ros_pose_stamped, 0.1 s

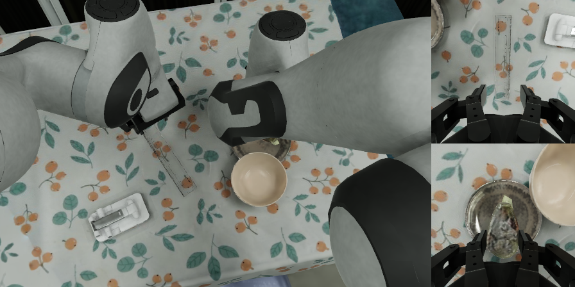R 505 -201 77, 1 0 -100, -62 78 -1, 42. L 523 28 140, 0 0 -100, -40 92 0, 48. Camera 132 -35 866, 40 -7 -91, -18 -98 0
right_pose: {position: {x: 0.5054, y: -0.2013, z: 0.0768}, orientation: {x: -0.331, y: 0.944, z: -0.002, w: 0.002}}
right_gripper: {position: 0.0423}
left_pose: {position: {x: 0.5229, y: 0.0276, z: 0.1396}, orientation: {x: 0.206, y: -0.979, z: 0.001, w: 0.003}}
left_gripper: {position: 0.0481}

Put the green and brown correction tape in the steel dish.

right_pose: {position: {x: 0.5076, y: -0.1993, z: 0.0453}, orientation: {x: -0.331, y: 0.944, z: 0.001, w: 0.000}}
right_gripper: {position: 0.0023}
left_pose: {position: {x: 0.5228, y: 0.0276, z: 0.1392}, orientation: {x: 0.206, y: -0.979, z: 0.001, w: 0.003}}
